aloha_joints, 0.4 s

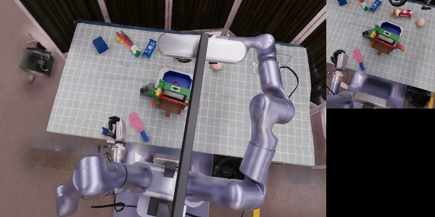R joints 96 -63 -8 -35 -141 67 152, 440 22 410, -74 64 -20, 67 73 -15, 3, tips -24 97 102, -45 102 130, -41 79 80, -55 82 68, -71 77 58. L joints 24 -113 -4 -87 -77 -80 -45, 226 323 83, 28 81 -52, 93 -36 -6, 50, tips 12 95 129, 30 132 151, 33 77 94, 46 80 80, 63 78 73. Camera 20 15 1177, 28 4 -96, 14 -99 0
[0.423, -1.972, -0.067, -1.514, -1.352, -1.400, -0.779, 0.49, 0.012, 0.095, 0.129, 0.030, 0.132, 0.151, 0.033, 0.077, 0.094, 0.046, 0.080, 0.080, 0.063, 0.078, 0.073, 1.679, -1.106, -0.134, -0.618, -2.466, 1.165, 2.659, 0.03, -0.024, 0.097, 0.102, -0.045, 0.102, 0.130, -0.041, 0.079, 0.080, -0.055, 0.082, 0.068, -0.071, 0.077, 0.058]

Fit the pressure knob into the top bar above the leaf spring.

[0.505, -2.010, -0.048, -1.429, -1.355, -1.413, -1.048, 0.55, 0.012, 0.096, 0.128, 0.030, 0.132, 0.151, 0.033, 0.077, 0.094, 0.046, 0.080, 0.080, 0.063, 0.078, 0.073, 1.679, -1.106, -0.134, -0.618, -2.466, 1.165, 2.659, 0.04, -0.024, 0.097, 0.102, -0.045, 0.102, 0.130, -0.041, 0.079, 0.080, -0.055, 0.082, 0.068, -0.071, 0.077, 0.058]
